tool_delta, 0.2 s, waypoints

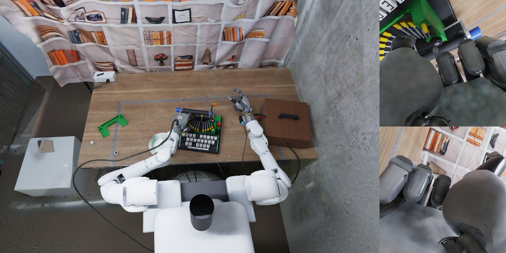R 232 1163 841, -90 -8 43, -36 -42 -84, 95, tips -60 -111 232, -64 -227 231, -14 -138 140, 5 -143 133, 20 -150 124. L -18 1212 671, 18 95 26, -16 -23 96, 40, tips -68 144 222, -67 192 222, -32 150 130, -9 154 129, 2 168 111. Camera 1332, -1 88 47, 100 1 0

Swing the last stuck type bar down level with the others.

L471513503496494504503i500500500l500500500
